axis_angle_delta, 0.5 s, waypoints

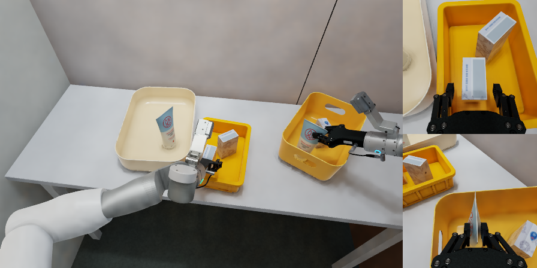R 621 -322 144, 54 68 -49, 79 -61 2, 17. L 531 19 91, 73 -18 -66, -24 -97 1, 60. Camera 69 1 762, 64 5 -76, 8 -100 0

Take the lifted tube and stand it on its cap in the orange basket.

right position: -0.1 0.0 0.0; rotation: -0.29 0.84 0.45 0.2; gripper: 4.6
left position: 1.6 -0.4 -1.4; rotation: -0.09 -0.39 0.92 0.1; gripper: 3.9
